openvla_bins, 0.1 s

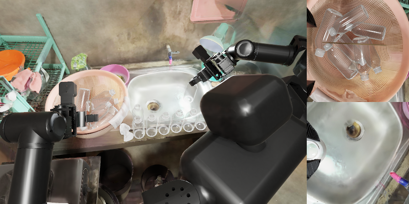R 212 -110 1054, -37 25 90, 67 -59 44, 28. L -280 65 808, -5 4 100, 100 -4 5, 80. Camera 972, 2 -58 -81

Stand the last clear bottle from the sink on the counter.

135 132 125 128 125 126 57 128 128 128 128 128 128 216
